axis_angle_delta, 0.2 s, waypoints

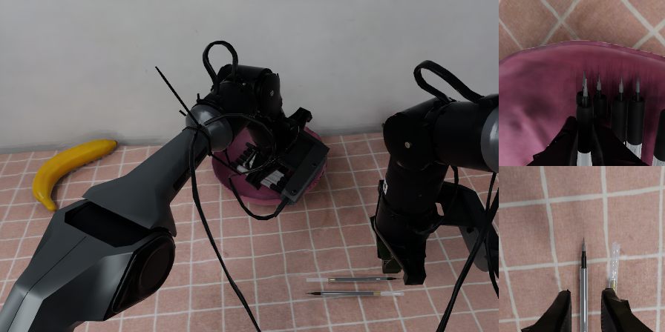R 327 -134 58, -1 0 -100, -100 1 1, 17. L 514 -15 51, 28 -26 -92, -67 63 -38, 9. Camera 22 23 557, 70 4 -71, -1 -100 -7

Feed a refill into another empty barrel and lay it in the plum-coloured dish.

right position: -0.1 -0.1 -0.1; rotation: -0.67 0.23 0.70 0.4; gripper: 1.7
left position: 0.0 0.0 0.0; rotation: -0.60 0.13 0.79 0.1; gripper: 0.7
